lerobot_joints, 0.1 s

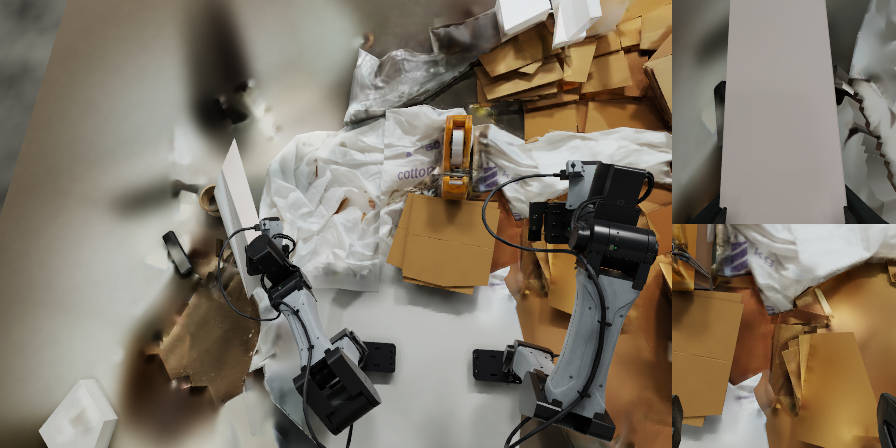R joints -13 76 99 -85 -6 -12, 267 -233 332, 47 1 -88, 0 -100 0, 98. L joints 38 65 32 -2 -16 40, 239 435 162, 46 70 -55, 30 -70 -65, 42. Camera 7 -14 1122, 29 24 -93, 7 -97 -23
{"right_j1.pos": -13.1, "right_j2.pos": 76.0, "right_j3.pos": 98.7, "right_j4.pos": -85.5, "right_j5.pos": -6.2, "right_j6.pos": -11.7, "right_grip.pos": 100, "left_j1.pos": 38.2, "left_j2.pos": 64.9, "left_j3.pos": 31.8, "left_j4.pos": -1.6, "left_j5.pos": -15.7, "left_j6.pos": 39.9, "left_grip.pos": 43}

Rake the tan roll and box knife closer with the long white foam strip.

{"right_j1.pos": -13.1, "right_j2.pos": 76.0, "right_j3.pos": 98.7, "right_j4.pos": -85.5, "right_j5.pos": -6.2, "right_j6.pos": -11.7, "right_grip.pos": 100, "left_j1.pos": 32.4, "left_j2.pos": 63.4, "left_j3.pos": 37.0, "left_j4.pos": -9.8, "left_j5.pos": -15.6, "left_j6.pos": 28.7, "left_grip.pos": 0}
